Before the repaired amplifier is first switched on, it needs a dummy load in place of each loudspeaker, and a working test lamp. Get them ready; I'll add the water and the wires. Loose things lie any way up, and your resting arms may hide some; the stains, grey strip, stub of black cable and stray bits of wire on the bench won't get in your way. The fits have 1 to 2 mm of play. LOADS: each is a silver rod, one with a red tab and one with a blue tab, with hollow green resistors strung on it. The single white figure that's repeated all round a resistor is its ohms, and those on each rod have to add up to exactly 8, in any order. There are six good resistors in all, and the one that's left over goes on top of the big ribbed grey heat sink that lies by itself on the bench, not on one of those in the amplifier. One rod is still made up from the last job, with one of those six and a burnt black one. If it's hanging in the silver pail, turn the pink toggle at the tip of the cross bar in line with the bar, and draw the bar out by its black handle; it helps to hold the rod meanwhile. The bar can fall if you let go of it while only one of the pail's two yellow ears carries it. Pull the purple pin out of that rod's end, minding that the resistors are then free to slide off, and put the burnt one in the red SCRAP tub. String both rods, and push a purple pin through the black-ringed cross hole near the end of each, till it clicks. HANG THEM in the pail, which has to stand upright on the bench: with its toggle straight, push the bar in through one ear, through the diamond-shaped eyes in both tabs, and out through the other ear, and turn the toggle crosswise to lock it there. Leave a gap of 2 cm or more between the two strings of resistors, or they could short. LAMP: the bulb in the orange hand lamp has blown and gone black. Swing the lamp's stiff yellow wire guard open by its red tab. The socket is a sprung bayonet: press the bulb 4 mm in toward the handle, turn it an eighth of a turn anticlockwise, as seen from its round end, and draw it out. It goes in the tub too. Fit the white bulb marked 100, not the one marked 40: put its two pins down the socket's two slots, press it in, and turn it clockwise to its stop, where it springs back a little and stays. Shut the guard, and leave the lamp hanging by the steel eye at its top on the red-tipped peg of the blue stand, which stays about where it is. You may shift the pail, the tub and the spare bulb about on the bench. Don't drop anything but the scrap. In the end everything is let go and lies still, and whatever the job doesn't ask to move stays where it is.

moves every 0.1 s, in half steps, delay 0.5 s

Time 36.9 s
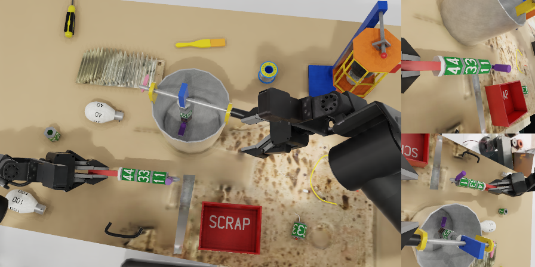C574 R529717315433574503505501600053e608690244 L448759302576564510491525404012e390697219

L500512502500502500514
L500506502500502500514
L498502502500500500511
hold
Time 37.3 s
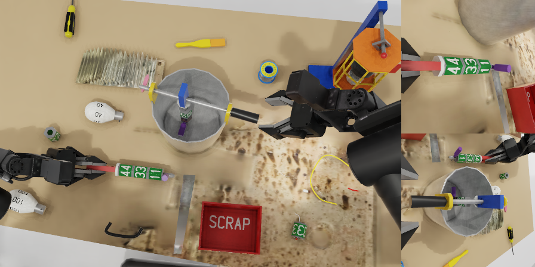C574 R538721326432571519526500597053e608693240 L445768305573567510490526404012e393700224

hold
L500504498
L500504498
hold
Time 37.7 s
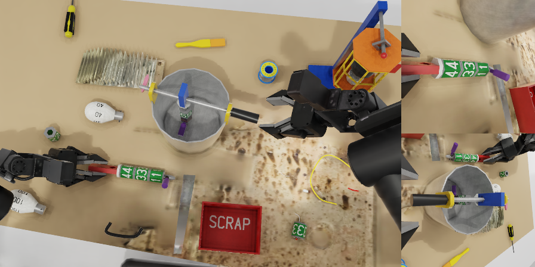C574 R539721326432571519527500596053e608693240 L445770306573567510489526404023e394701225

hold
hold
hold
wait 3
R493508503500500500491 L475478497
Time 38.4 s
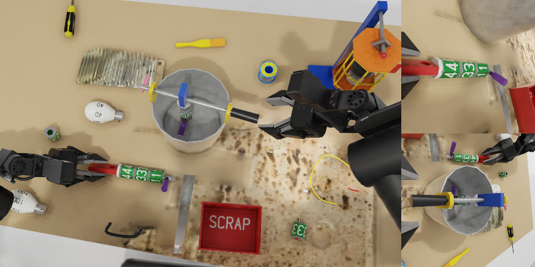C574 R538721326432571519527500596053e608693240 L446770306574567510490526404024e394701225

R485516505500500500491 L450454493
R491514504500500500494 L453430521512504510516
R498504502 L474420546524510520516
L500410575539516525511
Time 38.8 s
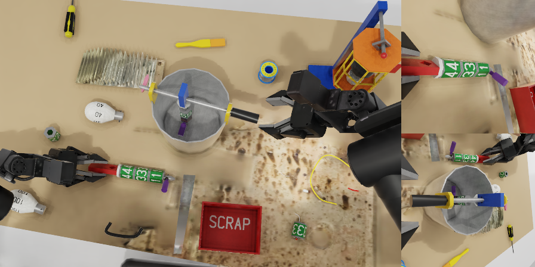C574 R538721326432571519527500596053e608694240 L445770306573567510490526404024e393701225

L516412593548520529500
L527412599554522526500
L530414594555522522500
L533418585557526520500
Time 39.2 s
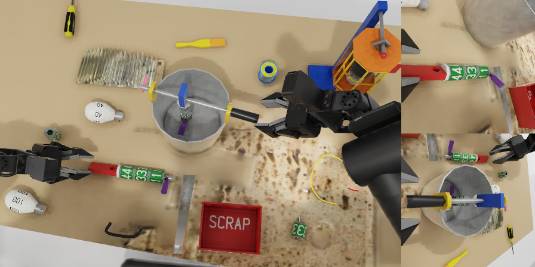C574 R536722326432570519527500596046e607694240 L438763307572569511488528405030e389696224

L536420581556528518500
L537424574556530514500
L538426568555530510500
L538428560553532510500
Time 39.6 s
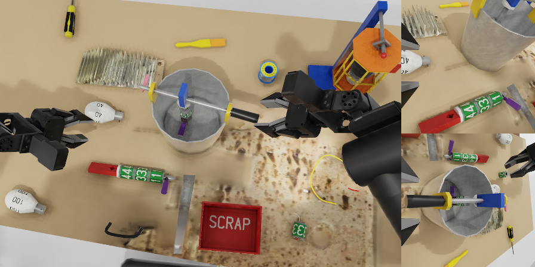C574 R536723326432570519527500596046e607694240 L441744326558576529466556424040e386691232

L541430553552534508500
L542432547550536507500
L542436541549538509500
L545440534549542509500
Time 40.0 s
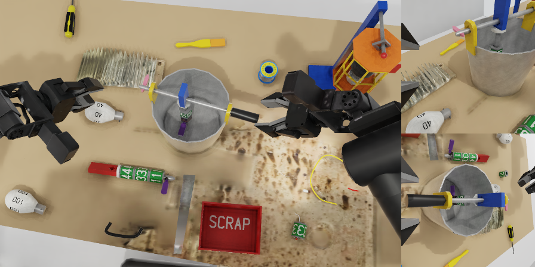C574 R537723326432570519527500596046e607694240 L448729342558566548445575462040e388690241

L546444526546544507500
L544452518542544508500
L545458512541544511500
L545466503539546513500
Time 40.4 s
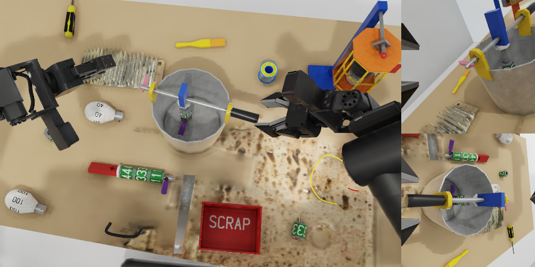C574 R537723326432570519527500596046e607694240 L457716352568550554436577508040e391688251

L544472498540548515500
L539484492536550518500
L536494487534550520500
L530504484531548523500
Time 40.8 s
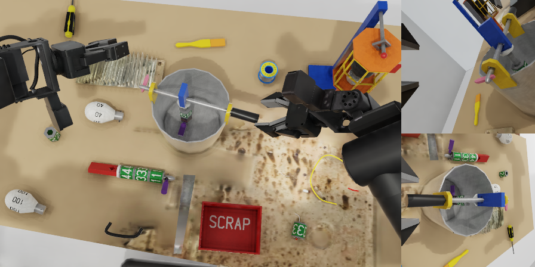C574 R537723326432570519527500596046e607694240 L466706357582538544442562553040e394684260

L527510481529548525500
L519520480528548529500
L512530477525548534500
L504540477522544539500
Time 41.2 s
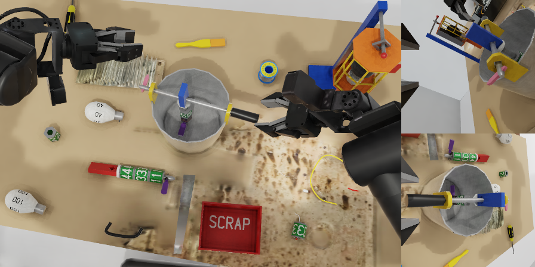C574 R537723326432570519527500596046e607694240 L474702355590539522463537585040e397678267

L497546476522542541500
L491554475516536542500
L489560474512528542500
L490552478510520533500
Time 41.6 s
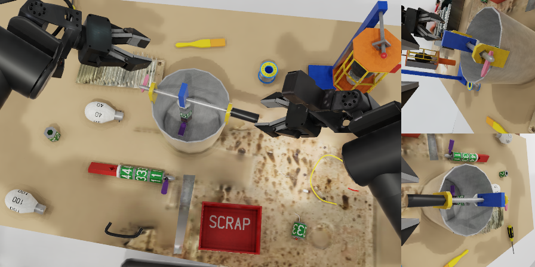C574 R537723326432570519527500596046e607694240 L479706351584554499493512599040e401674273

L492542479506514523500e497472507
L496522489502506512500e495474507
L496502499
L498496502
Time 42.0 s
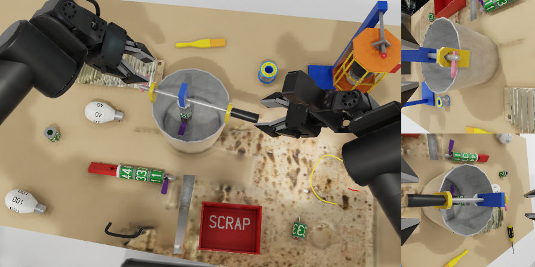C574 R537723326432570519527500596046e607694240 L477717346561578487519501598040e404670277

hold
hold
R484516503500500500491 L508516498
R469530508500500500491 L516532497502500498500
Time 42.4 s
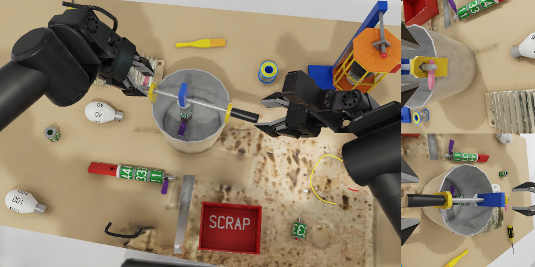C574 R537723326432570519527500596046e607695240 L476724342548586486527501596040e404667279

R464532505500498502494 L519538492
R471526506 L515536493e507498505
R476526505 L515530495e507494507
R478524502 L514524497
R488514500498500500463 L510512498
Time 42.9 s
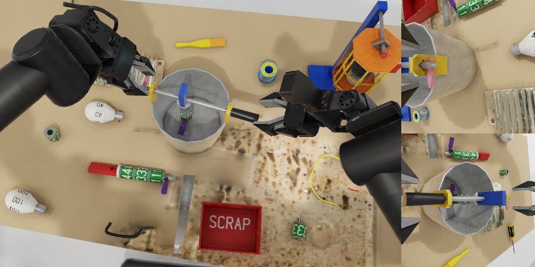C574 R535725327432571520527499596041e606695241 L477726343549586487527500596040e405667279

R494504499498500500463 L504506499
R498500500500500500477
R498500500500500500481
R498500500500500500481
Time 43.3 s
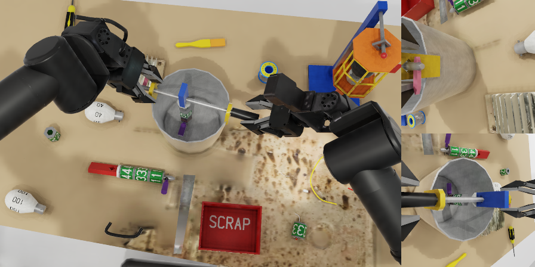C574 R529730329432570520527499596037e602698242 L480733342549586487527500596040e406668280

R498500498500500500481
hold
hold
hold
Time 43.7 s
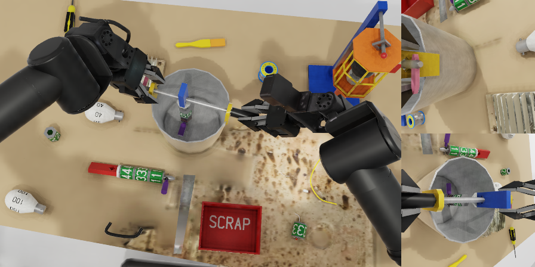C574 R528731329432570519527499596020e601698242 L481734342549586487527500596040e407668280

L484500503
L471500508
L460500512
L460500512
L460500512500498502487
L461500511500498502487
L469496510500500500491
L473494509e492482500
L485496505500498500481e494482501
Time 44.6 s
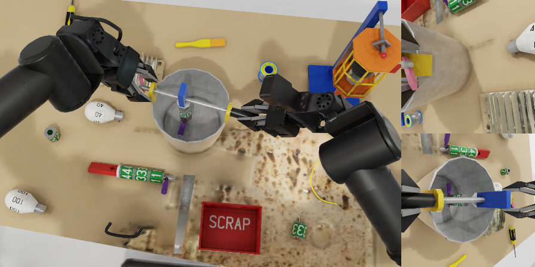C574 R528731329432570520527499596020e601698242 L476734343549586486528499596040e405668279

L491496504502498502481
L498496500500500500488
hold
hold
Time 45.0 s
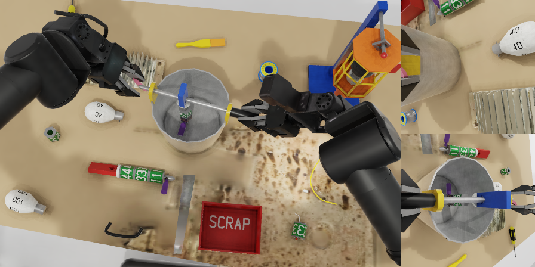C574 R528731329432570520527499596020e601698242 L469734345549586486528500596028e404667278

hold
hold
L500498502500500500512
L500498502500500500512
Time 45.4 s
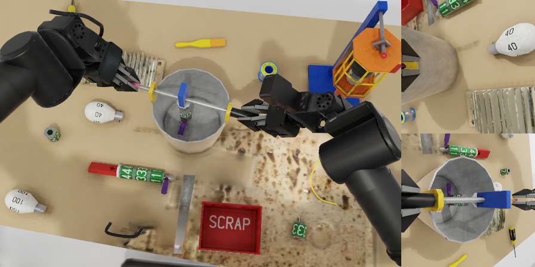C574 R528731329432570520527499596020e601698242 L467734345549586487527500596009e403666278

L500498500500500500508
hold
hold
hold
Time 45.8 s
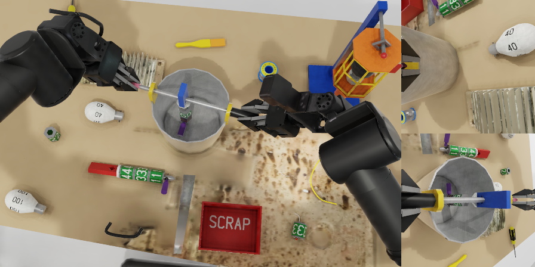C574 R528731329432570520527499596020e601698242 L467733345549586487527500596011e403666278

L486470503500500498535
L473440507499500496535
L518430501497502472523
L572438484490506449507
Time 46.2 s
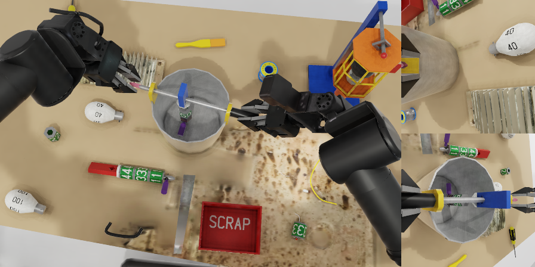C574 R528731329432570520527499596020e601698242 L468733345549586487527500596021e403665278

L583470474486502448500
L579490477485498452500
L561506480487498464500
L546518485489496476500
